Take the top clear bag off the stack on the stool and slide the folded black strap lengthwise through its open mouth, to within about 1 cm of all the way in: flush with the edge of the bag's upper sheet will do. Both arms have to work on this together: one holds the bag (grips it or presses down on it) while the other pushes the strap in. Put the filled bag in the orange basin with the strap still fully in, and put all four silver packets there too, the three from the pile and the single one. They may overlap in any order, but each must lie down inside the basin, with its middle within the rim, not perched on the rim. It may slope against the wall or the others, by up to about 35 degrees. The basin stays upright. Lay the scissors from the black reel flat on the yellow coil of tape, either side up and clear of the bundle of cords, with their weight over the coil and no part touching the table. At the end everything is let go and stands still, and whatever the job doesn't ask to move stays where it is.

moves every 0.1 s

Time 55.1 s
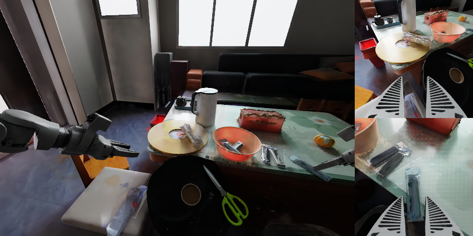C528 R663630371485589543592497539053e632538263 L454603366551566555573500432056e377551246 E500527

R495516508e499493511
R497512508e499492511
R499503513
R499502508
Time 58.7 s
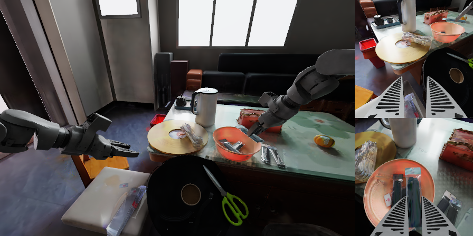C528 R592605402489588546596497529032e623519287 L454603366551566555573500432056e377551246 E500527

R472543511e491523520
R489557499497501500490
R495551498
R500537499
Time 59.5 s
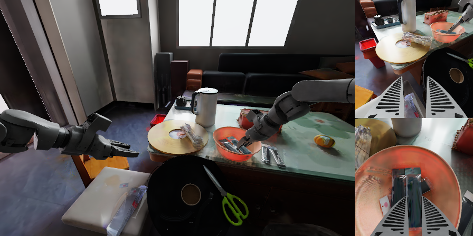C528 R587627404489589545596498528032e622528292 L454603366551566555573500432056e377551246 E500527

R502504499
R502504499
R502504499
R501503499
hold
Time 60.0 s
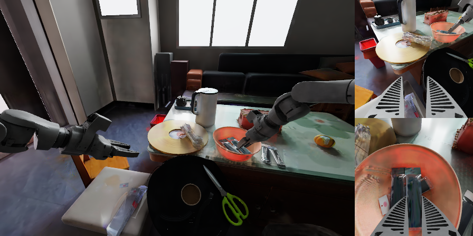C528 R587628404489589545596498528032e622528292 L454603366551566555573500432056e377551246 E500527

hold
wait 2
R500498500500501500523
R500497500500501500523
R499487498500501500521
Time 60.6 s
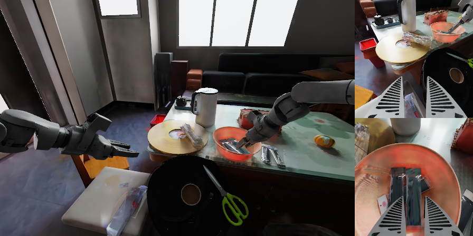C528 R588627404490589544596497527051e622527292 L454603366551566555573500432056e377551246 E500527

R500477497500502500500
R504460495499506501500
R508449494499508501500
R530458492499514500500
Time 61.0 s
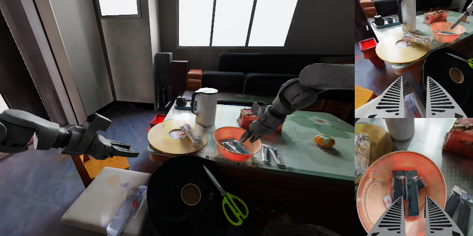C528 R591615400494590543598498518053e623524290 L454603366551566555573500432056e377551246 E500527

R551471490498521500500e508502487
R563489487496524500500e508509489
R564504484495524501500
R558513485495522501500
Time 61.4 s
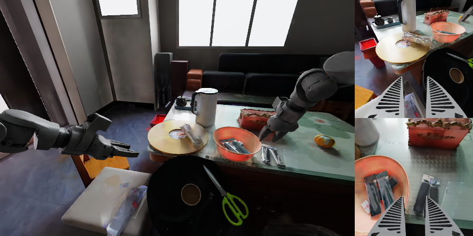C528 R615611395508592538599497486053e625525286 L454603366551566555573500432056e377551246 E500527

R551514489497520501500
R536514493498515501500
R525512494498511501500
R511507497499506500500
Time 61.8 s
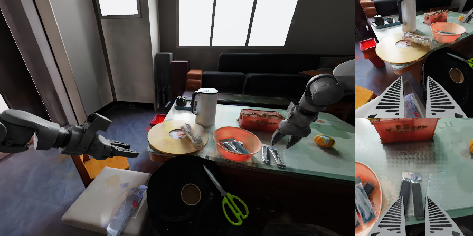C528 R628616392514593533595497468053e626527285 L454603366551566555573500432056e377551246 E500527

R503502499
R497500500
R498500499
R498500499
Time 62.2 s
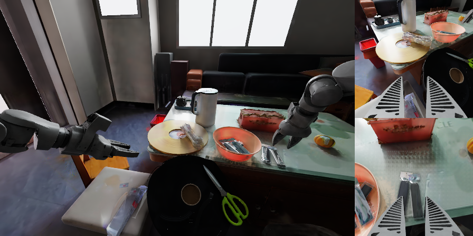C528 R629616392515593533594496467053e626527285 L454603366551566555573500432056e377551246 E500527

hold
hold
hold
hold
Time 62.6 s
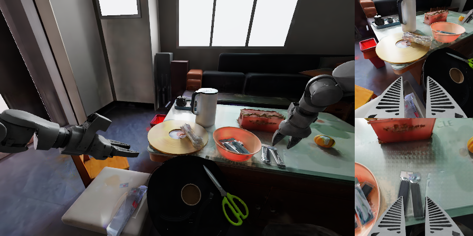C528 R628616392515593533594497467053e626528285 L454603366551566555573500432056e377551246 E500527

R498510504500500501540
R496521508500501501540
R496532511499501499540
R496537512499500499523
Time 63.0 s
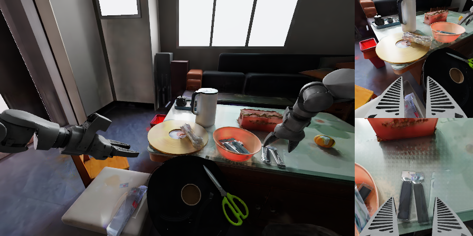C528 R626624395514593533594498465104e624529288 L454603366551566555573500432056e377551246 E500527

R498533508499500499512
R501528504
R501521503
R502518502
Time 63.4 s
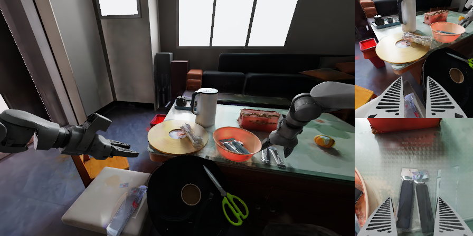C528 R626634397514594532594498465110e622533291 L454603366551566555573500432056e377551246 E500527

R502510501
R502505500
hold
hold
hold
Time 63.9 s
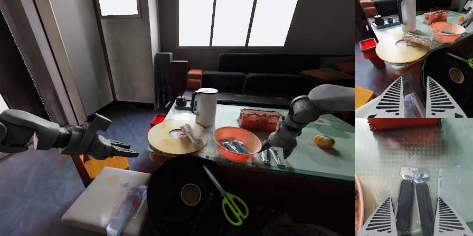C528 R626636397514594532594498465110e622533292 L454603366551566555573500432056e377551246 E500527

R502498501500499499460
R502496501500499499460
R501497500500500500460
R500497501500500500460
